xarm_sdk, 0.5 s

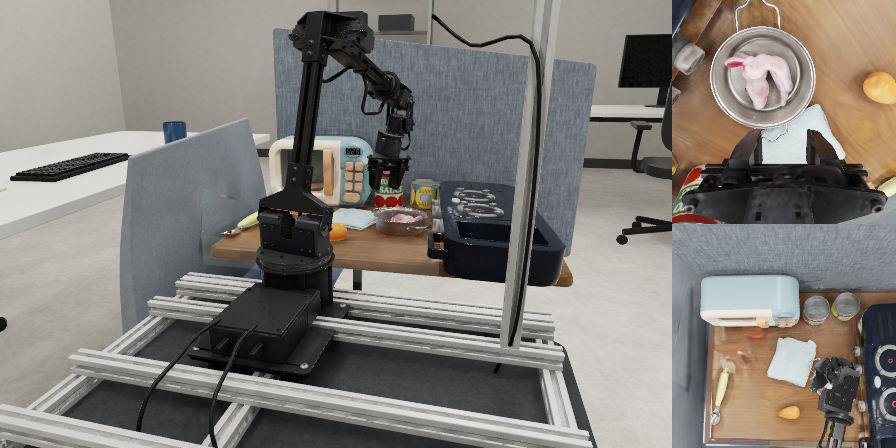R 348 -45 90, 1 17 -98, -74 66 11, 37. Camera -559 -235 293, 91 29 -30, 30 -95 -1
arm.set_servo_cartesian([348.2, -44.7, 90.3, 173.8, 7.8, -132.3])
arm.set_gripper_position(591)

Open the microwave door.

arm.set_servo_cartesian([363.8, 21.3, 108.1, 176.4, 18.5, -148.7])
arm.set_gripper_position(601)
